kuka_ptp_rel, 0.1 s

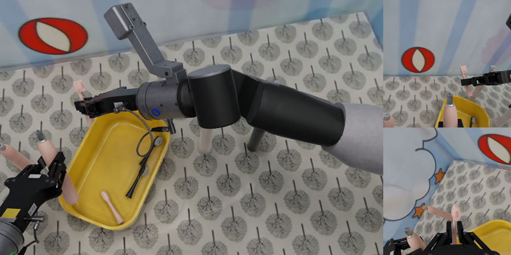R joints 53 14 -66 -90 106 29 -33, 458 206 205, 34 77 -53, 49 -63 -60, 9. L joints -70 106 111 -133 -86 -8 4, 372 273 191, 81 -38 -45, -27 -92 28, 24. Camera 126 87 837, 37 -8 -93, -20 -98 0

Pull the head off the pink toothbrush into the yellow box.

R: PTP_REL {A1 0.57, A2 -1.40, A3 -0.20, A4 1.52, A5 3.44, A6 1.69, A7 -4.12}
R: GRIP(0.0)
L: PTP_REL {A1 3.67, A2 -0.98, A3 0.86, A4 2.01, A5 3.44, A6 -8.18, A7 0.78}
L: GRIP(0.0)
